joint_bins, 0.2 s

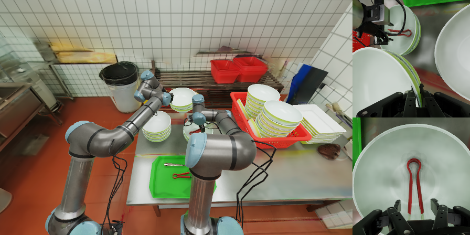R joints 84 -66 92 -118 -102 76, 641 -289 127, 2 -21 -98, 99 13 -1, 65. L joints 64 -48 51 -114 -112 -42, 782 -54 265, 13 -47 -87, -16 86 -49, 9. Camera -69 -67 975, 71 -3 -71, -3 -100 1

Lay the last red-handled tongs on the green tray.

128 128 128 128 128 128 71 128 128 128 128 128 128 0
